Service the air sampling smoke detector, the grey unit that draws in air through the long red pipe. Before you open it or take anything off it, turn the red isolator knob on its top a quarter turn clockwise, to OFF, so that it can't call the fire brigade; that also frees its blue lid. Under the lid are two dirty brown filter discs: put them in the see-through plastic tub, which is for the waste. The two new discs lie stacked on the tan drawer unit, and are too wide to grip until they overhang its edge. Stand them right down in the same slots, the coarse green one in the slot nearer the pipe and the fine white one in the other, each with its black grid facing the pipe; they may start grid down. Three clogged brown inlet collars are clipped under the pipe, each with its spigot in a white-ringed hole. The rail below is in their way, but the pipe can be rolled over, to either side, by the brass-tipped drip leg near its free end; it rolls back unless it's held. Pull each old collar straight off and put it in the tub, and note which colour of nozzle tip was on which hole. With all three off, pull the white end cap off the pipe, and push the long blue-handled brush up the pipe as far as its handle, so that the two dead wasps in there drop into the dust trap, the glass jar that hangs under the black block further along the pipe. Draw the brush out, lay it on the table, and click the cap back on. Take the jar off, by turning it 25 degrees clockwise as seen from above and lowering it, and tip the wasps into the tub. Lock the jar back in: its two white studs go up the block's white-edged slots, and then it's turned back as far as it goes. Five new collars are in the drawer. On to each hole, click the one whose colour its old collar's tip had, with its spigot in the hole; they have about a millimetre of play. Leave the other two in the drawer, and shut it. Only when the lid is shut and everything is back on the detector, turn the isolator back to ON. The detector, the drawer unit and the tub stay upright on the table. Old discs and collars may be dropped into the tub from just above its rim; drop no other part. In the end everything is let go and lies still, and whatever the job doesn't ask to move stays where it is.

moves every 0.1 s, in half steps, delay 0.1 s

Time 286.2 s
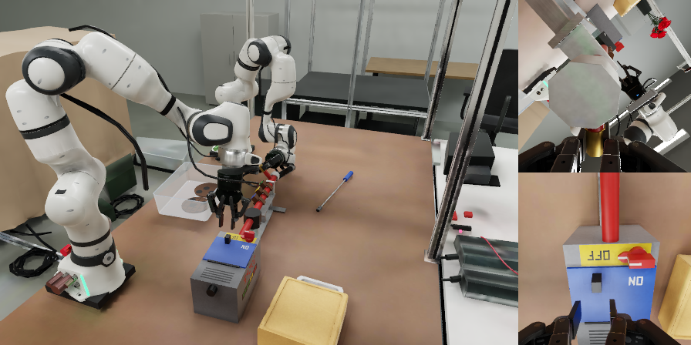C529 R476674480492597476596500470038e381550469 L502682592461487409573436478022e511575678

R505502505497506495500e504500501
R507502507495510493500e506500501
R509502507495512493500e508500501
R511502510495512491500e510500502
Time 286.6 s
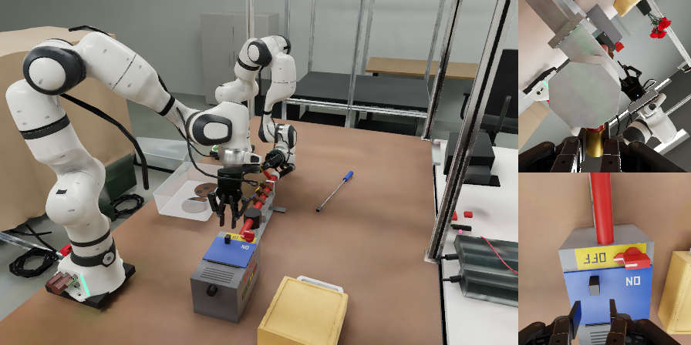C529 R477674481495596474593495464038e381550469 L502682592461487409573436478022e511575678

R512504512494514489500e512500502
R514504514494514487500e512500502
R514506516494516487500e514500502
R516504517494518485500e514502502
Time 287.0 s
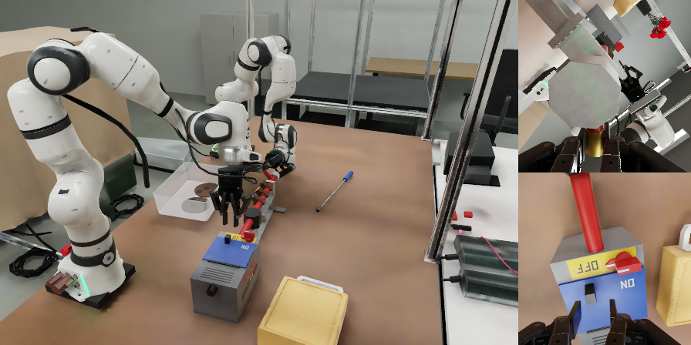C529 R479675483500596470589486456038e382550469 L502682592461487409573436478022e511575678

R517504519492518485500e516502502
R517504523495520483500e516502504
R518504525495522481500e516502504
R520504527495520479500e513502506
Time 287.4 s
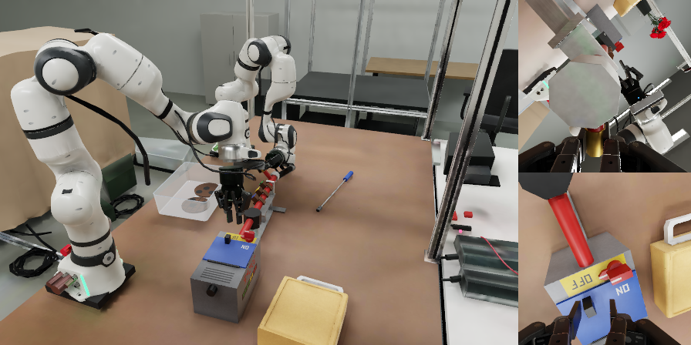C529 R482675488508594466577472443038e385550470 L502682592461487409573436478022e511575678

R519504531497520477500e515502506
R519504531500522476500e513502506
R517504531500522476500e515502506
R517506537500522476500e517502511
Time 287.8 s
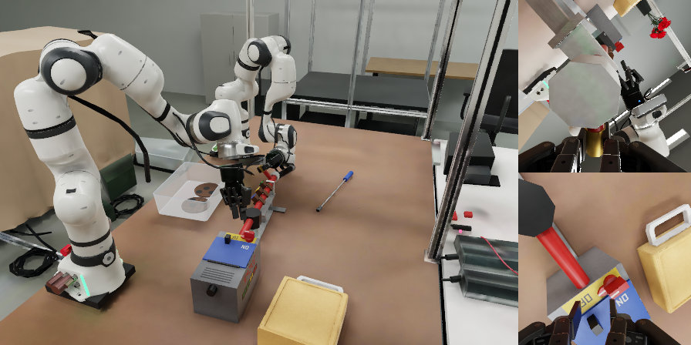C529 R486676495518591463561460432038e387550471 L502682592461487409573436478021e511575678

R518506541502522474500e519504511
R520506542504522474500e517504511
R516506541506522475500e514504512
R516506543506520475500e514504512
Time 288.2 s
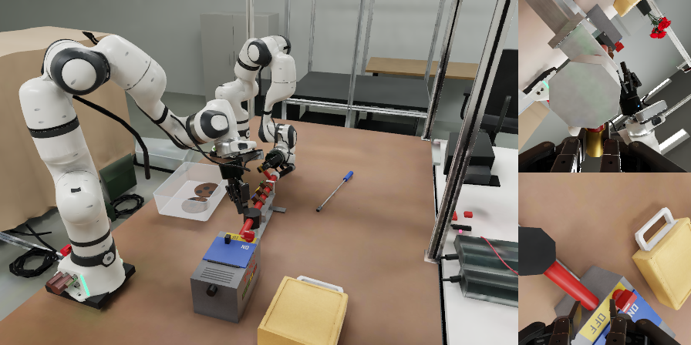C529 R488677503528588461543453423038e389551472 L502682592461487409573436478021e511575678

R515504547508520473500e514504512
R513506549510520473500e514504514
R513506549510518473500e514504514
R511506548512518476500e514504514
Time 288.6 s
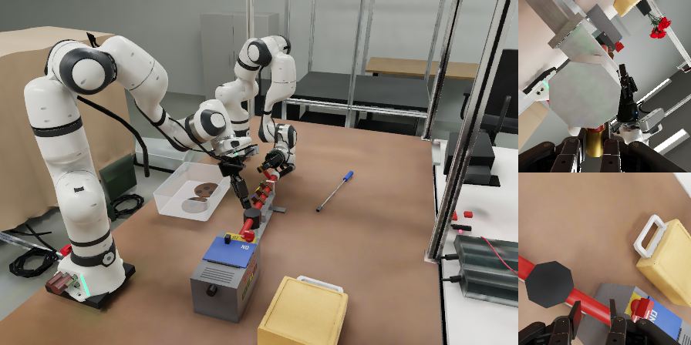C529 R491677513539584462521452415038e392551475 L502682592461487409573436478021e511575678

R506506552514518476500e512504516
R507506550516516476500e510504514
R504508551516516476500e510504516
R502508551516516478500e510504516
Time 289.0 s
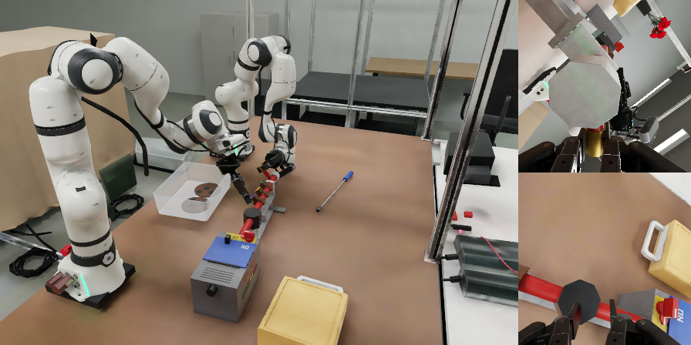C529 R492678523549580466501460408038e393552478 L502682592461487409573436478021e511575678

R503504549515514480500e509504518
R501504547517512482500e506504515
R499506544519512483500e504504515
R497506544517512484500e505504517
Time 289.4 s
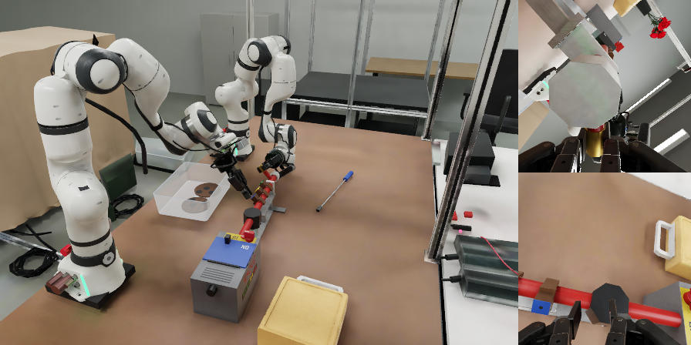C529 R491679534557577470487473405038e394553480 L502682592461487409573436478021e511575678

R498506542516510486500e505504517
R498504540516508488500e504504515
R499506534514508488500e504504513
R497506530514508490500e504504513
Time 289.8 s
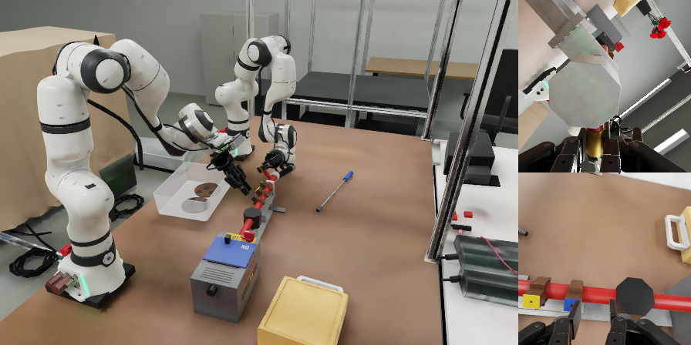C529 R490680543563574476477488403038e395553483 L502682592461487409573436478021e511575678

R495506530511506492500e504504513
R498502526511506494500e503502509
R499504522509506493500e503502509
R499504518507504495500e503502509
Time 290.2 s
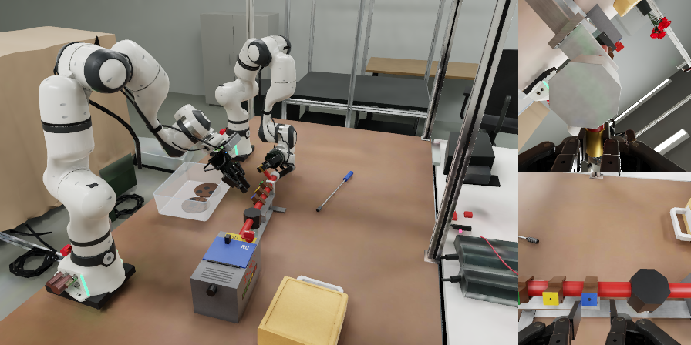C529 R489681548565573479473496404038e395554485 L502682592461487409573436478021e511575678

R498504512505502497500e501502506
R501500508e500500502
R504500503e502500500
hold
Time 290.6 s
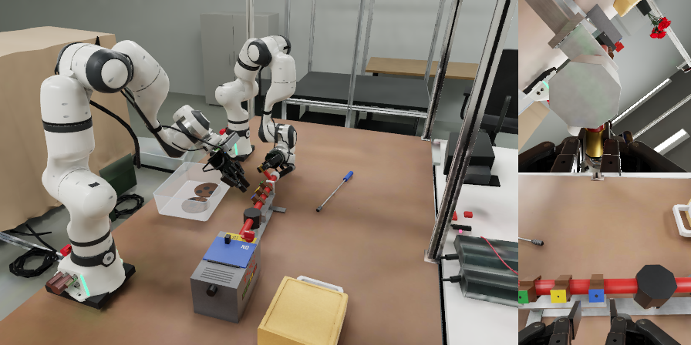C529 R488681550566572480472499404038e395554486 L502682592461487409573436478021e511575678

hold
hold
hold
hold
hold
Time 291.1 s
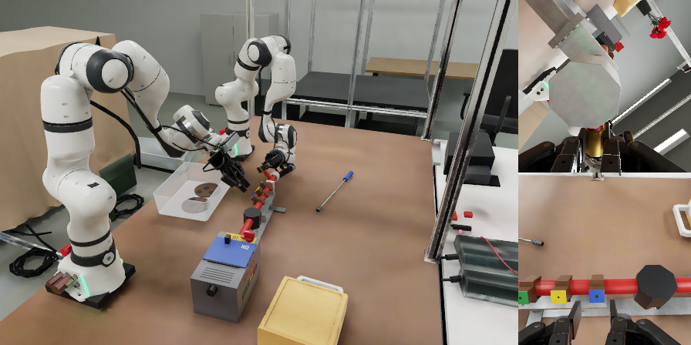C529 R489681550566572480471499404038e396554486 L502682592461487409573436478021e511575678

hold
hold
R515518496
R528534492
R534542491
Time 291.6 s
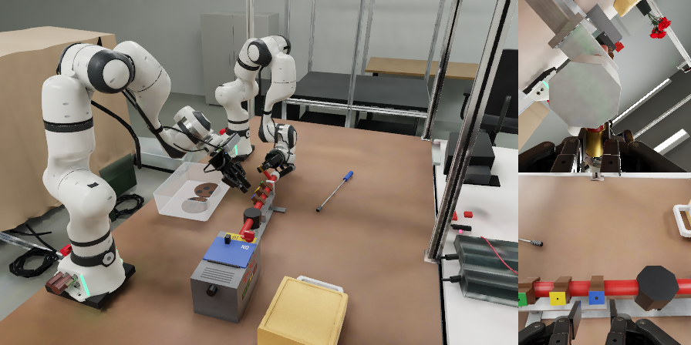C529 R491684549566572479471499404038e398555487 L502682592461487409573436478021e511575678

R531534493
R525524496
R523524495
R515514496
